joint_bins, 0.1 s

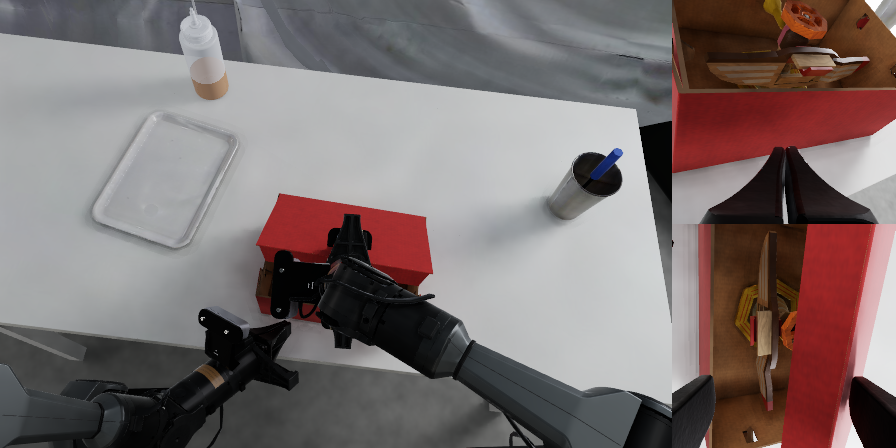R joints 55 98 -79 -22 65 -22, 226 5 189, 41 5 -91, 91 7 41, 76. L joints -87 77 -7 -63 -46 -3, 162 83 81, 70 -52 -48, -36 -85 39, 0. Camera -2 14 851, 42 2 -91, 14 -99 5

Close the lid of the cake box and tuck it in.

128 128 129 130 127 128 192 128 129 128 128 128 127 0
